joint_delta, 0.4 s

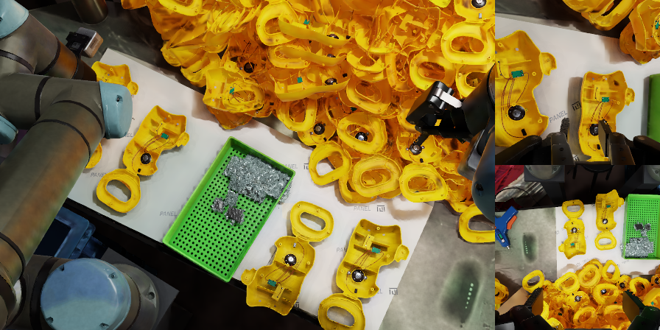R joints 91 -104 87 -73 -90 1, 371 -105 425, -1 0 -100, 0 100 0, 87. L joints 114 -101 136 -125 -109 199, 291 417 104, 13 -31 -94, 7 -95 32, 35. Camera 73 5 998, 27 16 -95, 50 -86 0

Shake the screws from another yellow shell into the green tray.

R500500500500500500501 L537456417640500539553
